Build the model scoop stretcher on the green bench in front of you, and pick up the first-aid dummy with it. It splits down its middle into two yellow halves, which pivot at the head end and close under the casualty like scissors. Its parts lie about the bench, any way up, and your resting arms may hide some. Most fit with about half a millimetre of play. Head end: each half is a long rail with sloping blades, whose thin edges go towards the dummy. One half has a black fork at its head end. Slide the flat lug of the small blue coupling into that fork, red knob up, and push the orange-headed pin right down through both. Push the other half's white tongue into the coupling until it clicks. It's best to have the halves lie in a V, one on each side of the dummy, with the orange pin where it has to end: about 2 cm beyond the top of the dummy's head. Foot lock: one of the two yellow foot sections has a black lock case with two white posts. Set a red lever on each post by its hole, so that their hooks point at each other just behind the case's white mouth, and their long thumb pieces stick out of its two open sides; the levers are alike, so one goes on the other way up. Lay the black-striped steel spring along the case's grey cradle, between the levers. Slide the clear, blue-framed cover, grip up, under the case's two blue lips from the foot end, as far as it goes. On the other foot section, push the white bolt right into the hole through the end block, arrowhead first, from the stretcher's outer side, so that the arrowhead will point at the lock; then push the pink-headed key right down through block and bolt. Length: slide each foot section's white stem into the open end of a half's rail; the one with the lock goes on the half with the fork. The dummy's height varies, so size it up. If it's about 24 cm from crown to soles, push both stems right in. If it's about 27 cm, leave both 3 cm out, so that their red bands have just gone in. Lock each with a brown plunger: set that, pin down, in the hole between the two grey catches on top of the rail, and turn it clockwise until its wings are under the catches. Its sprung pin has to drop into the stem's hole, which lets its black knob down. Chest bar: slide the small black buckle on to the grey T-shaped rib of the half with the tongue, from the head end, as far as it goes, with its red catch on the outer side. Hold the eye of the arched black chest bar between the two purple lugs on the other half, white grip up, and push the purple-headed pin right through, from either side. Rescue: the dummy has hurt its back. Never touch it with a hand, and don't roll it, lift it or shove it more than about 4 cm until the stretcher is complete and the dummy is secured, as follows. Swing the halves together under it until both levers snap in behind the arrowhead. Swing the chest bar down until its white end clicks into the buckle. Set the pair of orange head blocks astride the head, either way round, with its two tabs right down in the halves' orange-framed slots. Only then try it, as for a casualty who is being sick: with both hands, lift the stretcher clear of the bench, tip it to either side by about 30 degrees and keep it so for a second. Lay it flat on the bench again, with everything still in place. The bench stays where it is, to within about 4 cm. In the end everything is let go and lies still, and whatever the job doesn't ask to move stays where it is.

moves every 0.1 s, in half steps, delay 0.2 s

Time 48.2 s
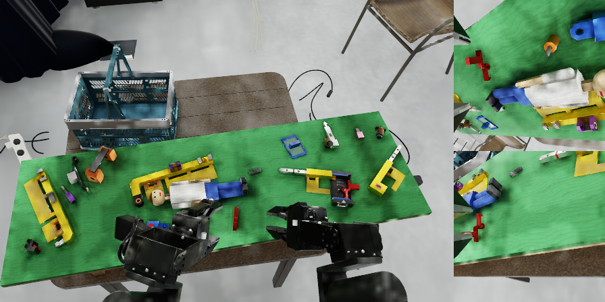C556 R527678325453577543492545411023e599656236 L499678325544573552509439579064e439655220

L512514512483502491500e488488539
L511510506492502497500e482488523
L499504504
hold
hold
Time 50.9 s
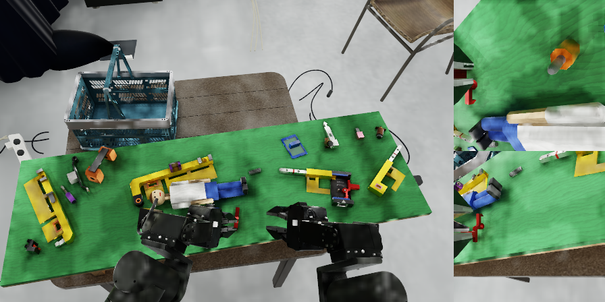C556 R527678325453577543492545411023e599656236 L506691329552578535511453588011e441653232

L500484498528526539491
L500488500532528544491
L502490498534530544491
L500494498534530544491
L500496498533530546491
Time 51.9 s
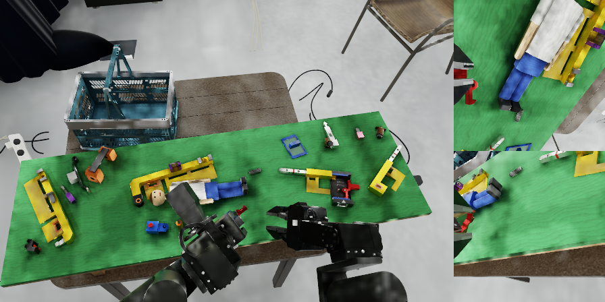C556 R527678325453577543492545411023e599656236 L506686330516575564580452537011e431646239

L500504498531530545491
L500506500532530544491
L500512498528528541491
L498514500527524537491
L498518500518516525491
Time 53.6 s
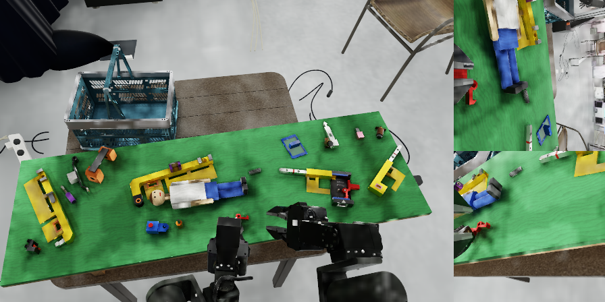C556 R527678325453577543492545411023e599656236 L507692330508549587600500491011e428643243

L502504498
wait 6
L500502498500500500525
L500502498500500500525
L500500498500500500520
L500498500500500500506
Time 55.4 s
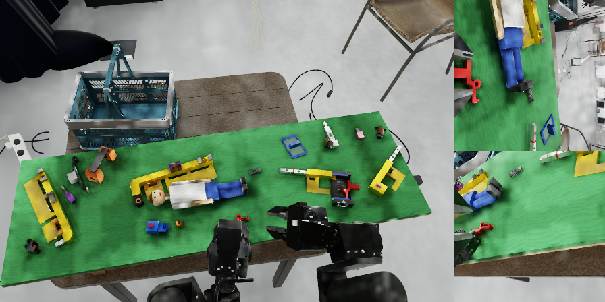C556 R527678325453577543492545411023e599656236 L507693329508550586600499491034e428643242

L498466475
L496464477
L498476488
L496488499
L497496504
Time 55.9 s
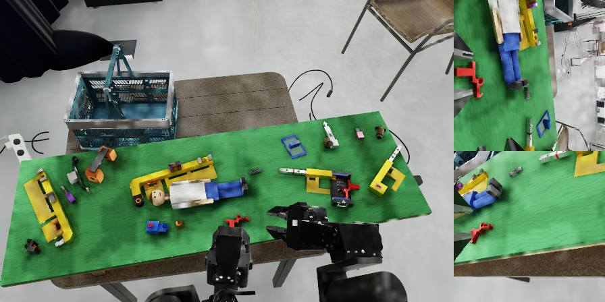C556 R527678325453577543492545411023e599656236 L507686323508551586600499491034e425642241

L497496504
L497496504
L497496504
L497496504
L498496502
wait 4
L489486508498494500506
L477474515496488499506
L457470542494480499514
L441478564492476499511
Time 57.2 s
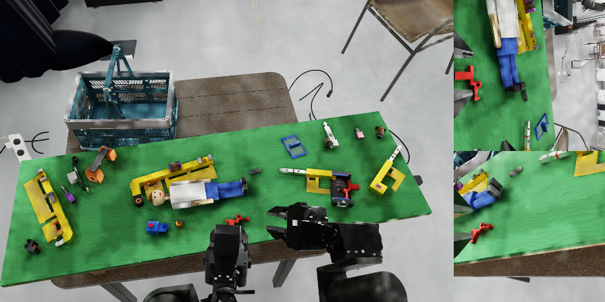C556 R527678325453577543492545411023e599656236 L505684323506552585600499494037e424641241

L427480588492474499517
L424482597490474498512
L421484603492472499511
L421484603492472499505e527492537
L433492589492476501500e533496534
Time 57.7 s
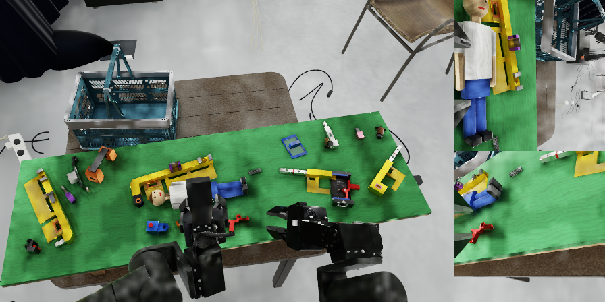C556 R527678325453577543492545411023e599656236 L488680341488559580599499515058e425637248

L445494576492476499500
L465504555494484497500
L477504541496490497500
L491506519
L501500506
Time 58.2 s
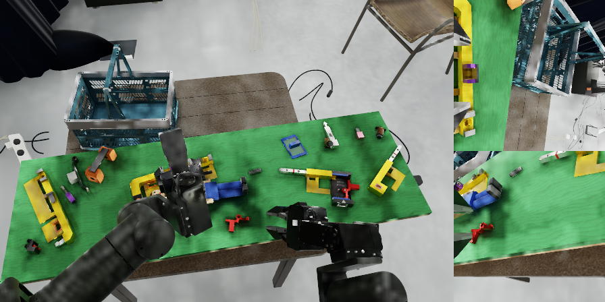C556 R527678325453577543492545411023e599656236 L473680360474564572594500534062e431635255

L506500501
L504502501
L504502501
hold
hold
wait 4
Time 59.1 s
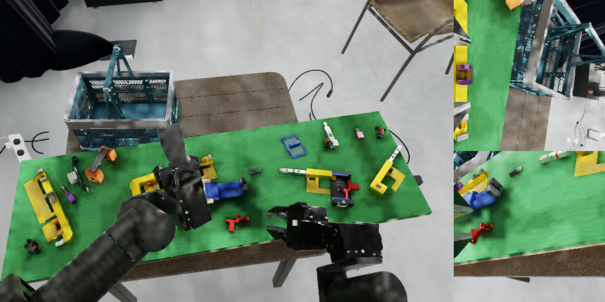C556 R527678325453577543492545411023e599656236 L473680362473564572594500535062e432635257

L499518506500500500491
L498538512500500500491
L493544517500500502493
L493540519
L493528519
L493516517
L496508510500500500460
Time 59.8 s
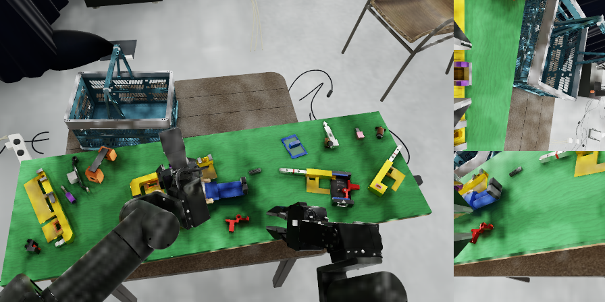C556 R527678325453577543492545411023e599656236 L472688366473564572594500535053e435635258

L500502502500500500460
L500500500500500500460
L500500500500500500473
L500500500500500500473
L500500500500500500473
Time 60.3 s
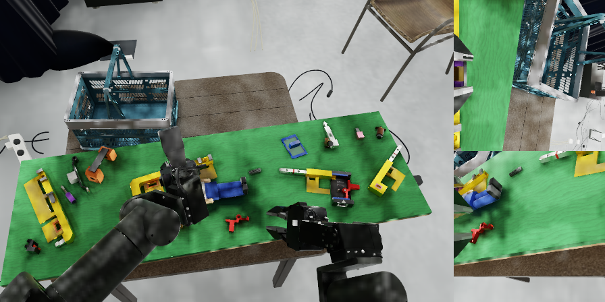C556 R527678325453577543492545411023e599656236 L471689367473565572594500535029e437635259

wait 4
L507500497500506500490
L511500494500510500490
L511500492500510500490
L509500491500508500490
L509500491500508500490
L509500493500508500490
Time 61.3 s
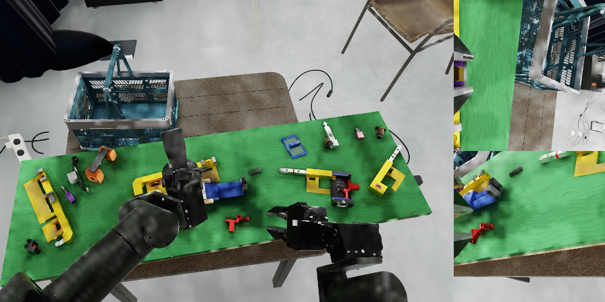C556 R527678325453577543492545411023e599656236 L473689366478565573596500529029e435635258

L507500495500506500490
L503500496
hold
hold
hold
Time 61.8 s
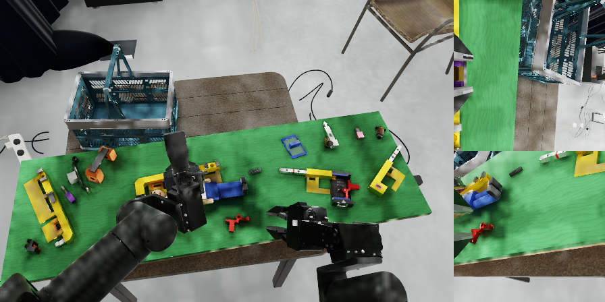C556 R527678325453577543492545411023e599656236 L475689365481565574597500525029e434635258

L500500500500500500525
L500500500500500500525
L500500500500500500522
L500500500500500500507
hold
hold
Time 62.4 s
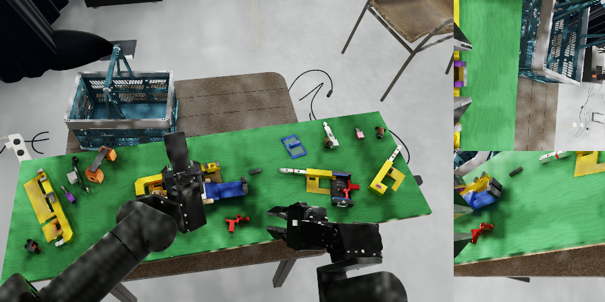C556 R527678325453577543492545411023e599656236 L475689365481565574597500524051e434635258

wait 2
L501492494
L502484488
L503474480
L504468476
L503464478
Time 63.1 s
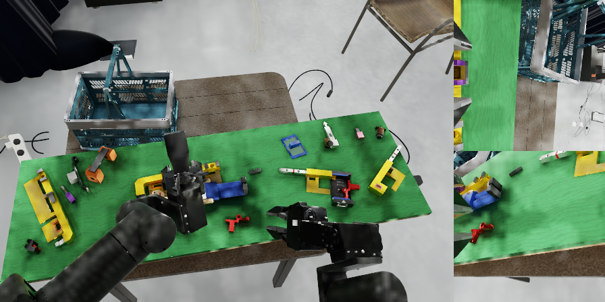C556 R527678325453577543492545411023e599656236 L476687363481565574597500524052e433635257

L503462480
L500476490
L498492498
hold
hold
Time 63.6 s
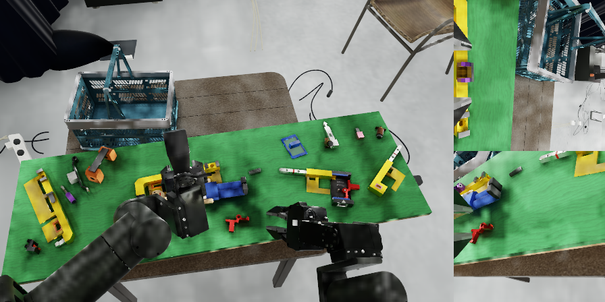C556 R527678325453577543492545411023e600655236 L477680359482565574597500524052e429634255

hold
R500492498504490499500 L490494496498498500500
R501486496509482495500 L481488491494496499500
R502486500520470491507 L473484490494496497500
R496490499524458488507 L471484489494496497500
R498498502529452484511 L457490487492492497500
R495500505531448485507 L449492488491492494500
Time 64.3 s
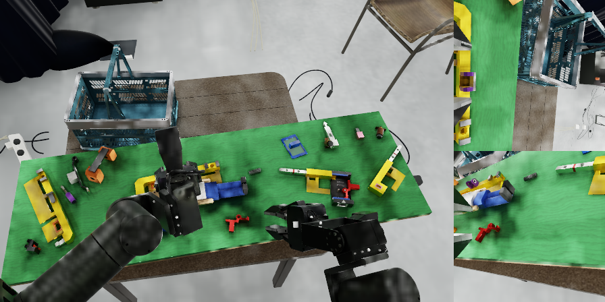C556 R526675324448575542510554416027e606652238 L473678357481568571596500526052e426633255

R495504507531446485510 L437494488491492494505
R492504509531446483507 L433496485490492496505
R491506507531446483510 L432498485488490496505
R487504508531446485507 L430498485488490496500
R488506510531448485510e503474555 L425498486490490496500
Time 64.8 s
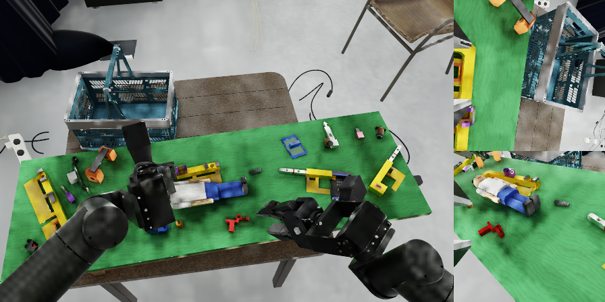C556 R523676325439571535552569449041e619643247 L460677353480575563594498533056e419629251

R486504512533448483507 L423500488490490496500
R484506510531446485510 L425500486488492496500
R484504512531446485507 L425500486490492496500
R486504514533446485509 L423498488490490496500
R482502511533446485506 L423502488490490496500
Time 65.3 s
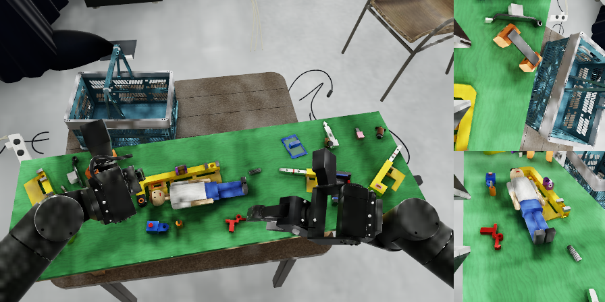C556 R519677326434572523574567501055e619636262 L442677349479582554592498540058e412625247

R482504509531446485500 L425500488491492494500
R480502509531446485500 L425500488489492494500
R480502511531446485500 L425500488488490496500
R478502509531446485500 L427500490490490496500
R479504507531446485500 L431502489490492496500
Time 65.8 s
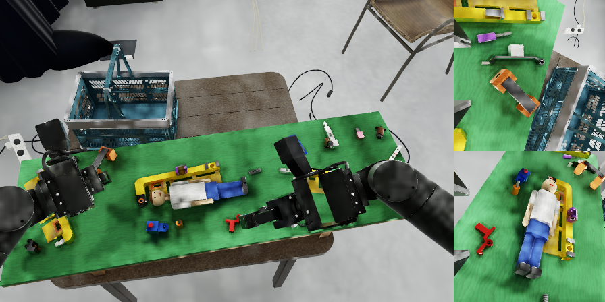C556 R515679328436576512568549555062e613629277 L424678345479588544588498547058e406620244

R479504505531446485500 L433502489490490496500
R479504503531444485500 L440502493490490496500
R480506501533444485500 L446502493491492494500
R482506499530448487500 L460504498493494495500
R485508496527452486500 L470506499494494497500e508502511
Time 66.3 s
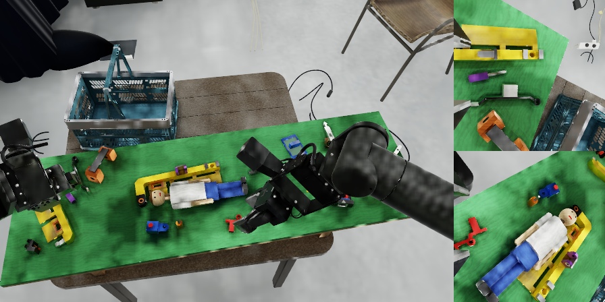C556 R511681330443582504536520591062e606621287 L408679342480592534585499553058e404616245

R486512498518464489500 L480510501494496499500e510504512
R486514498511476494500 L486512502496496497500
R494510499507490497500 L492508501
R498504500
hold
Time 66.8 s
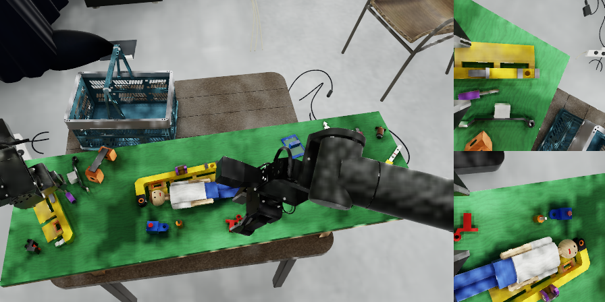C556 R507683330449586502506501600062e603615293 L401681342480594529582500557058e405615247

hold
R496520499500500500489
R492540499500500500489
R487552494498500500492
R483550495
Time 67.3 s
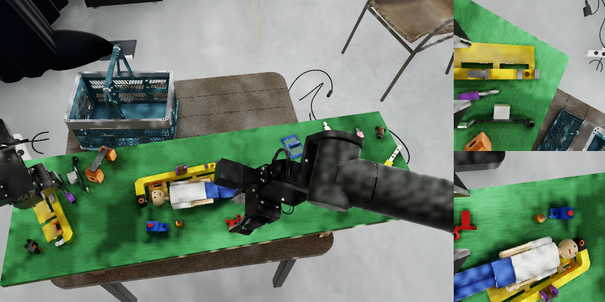C556 R506685331449586503505500600056e602615293 L401681342480594529582500557058e405615247

R484538497
R488528498
R494516497500500500460
R498508498500500500460
R500504498500500500460
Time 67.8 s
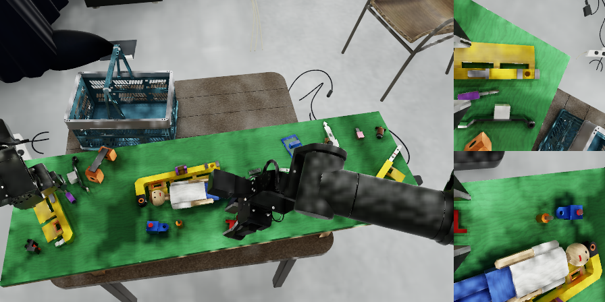C556 R503694330449586502505501600046e598619292 L401681342480594529582500557058e405615247

R500504498500500498474
R500504500500500498474
R500502500500500500474
R502504498
R502504498
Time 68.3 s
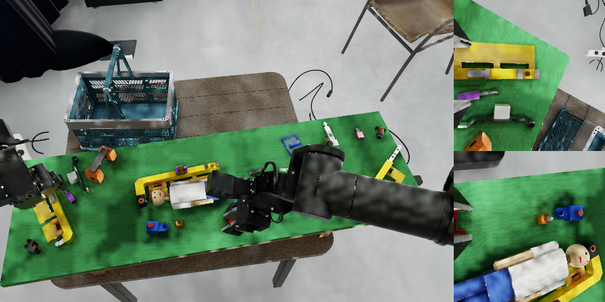C556 R503694330449586502505500600027e597619292 L401681342480594529582500557058e405615247

R502504498
R502504498
R502504498
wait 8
R508488501500506498490
R514474504500514498490
R530466517500532502490
R542468527500546502490
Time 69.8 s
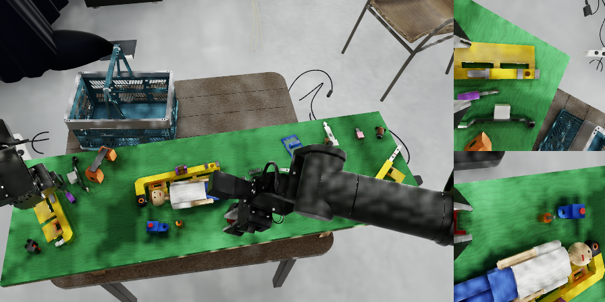C556 R504694330450587504508500600027e599620291 L401681342480594529582500557058e405615247

R567476535500556502490
R577476541500562502490
R594482545500566502490
R596484548500566502490
R604490549500566502490
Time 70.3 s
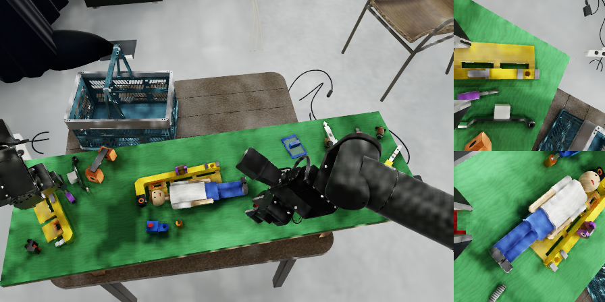C556 R520688339458587526552500585027e606624285 L401681342480594529582500557058e405615247

R603492551500566502490e524532453
R605496551500566502490e517532456
R600498548499566504490
R596500544500566502490
R591504541500566502490
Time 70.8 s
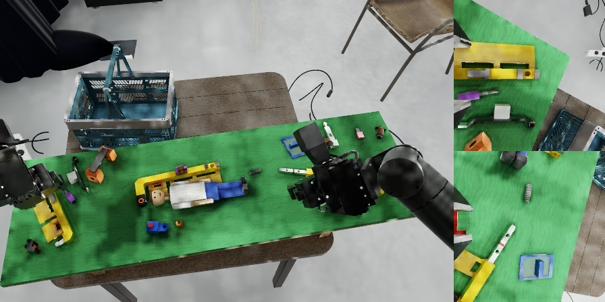C556 R547686351480586546591499541027e613632274 L401681342480594529582500557058e405615247

R570508533500560502490
R555514525500552502490
R530518515499534504490
R517524509499520504490
R507514505500510502490
